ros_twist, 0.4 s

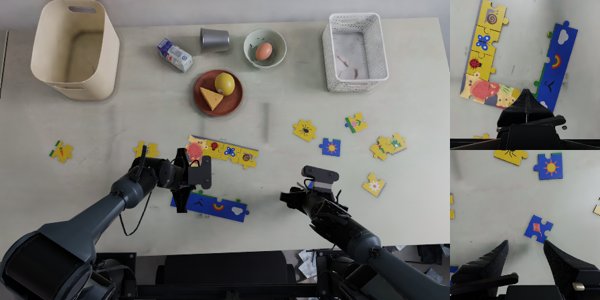R 193 -221 37, 25 -9 -96, -24 -97 3, 67. L 235 91 29, -2 -28 -96, -100 -2 2, 0. Camera 156 7 834, 21 -1 -98, -1 -100 0

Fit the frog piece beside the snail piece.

right_twist: {linear: {x: 0.057, y: -0.103, z: 0.003}, angular: {x: 0.04, y: 0.09, z: -0.32}}
right_gripper: {position: 0.068}
left_twist: {linear: {x: -0.028, y: 0.056, z: -0.015}, angular: {x: -0.08, y: 0.00, z: 0.13}}
left_gripper: {position: 0.000}
